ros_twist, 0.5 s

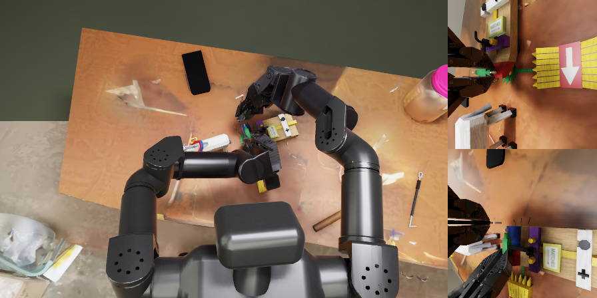R 546 -17 118, -16 47 -87, -95 -31 1, 8. L 478 -52 71, 55 17 -82, -29 96 0, 13. Camera 13 58 1315, 32 -1 -95, -1 -100 1

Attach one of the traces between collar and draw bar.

right_twist: {linear: {x: 0.000, y: 0.000, z: 0.000}, angular: {x: 0.00, y: 0.00, z: 0.00}}
right_gripper: {position: 0.000}
left_twist: {linear: {x: -0.003, y: -0.002, z: 0.000}, angular: {x: 0.00, y: 0.00, z: 0.07}}
left_gripper: {position: 0.000}
